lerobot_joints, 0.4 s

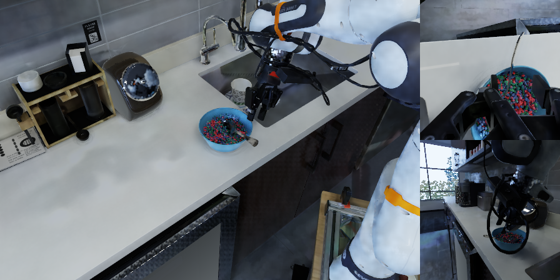R joints -6 1 -46 -125 24 109 -27, 358 -308 303, 12 42 -90, 57 71 41, 45. Camera 257 466 1022, 21 -65 -73, -95 -31 0
{"j1.pos": -5.6, "j2.pos": 1.0, "j3.pos": -45.8, "j4.pos": -125.1, "j5.pos": 23.7, "j6.pos": 109.4, "j7.pos": -26.6, "grip.pos": 51}

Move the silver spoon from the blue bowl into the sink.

{"j1.pos": -4.7, "j2.pos": -2.2, "j3.pos": -45.3, "j4.pos": -128.2, "j5.pos": 21.1, "j6.pos": 109.9, "j7.pos": -23.4, "grip.pos": 50}
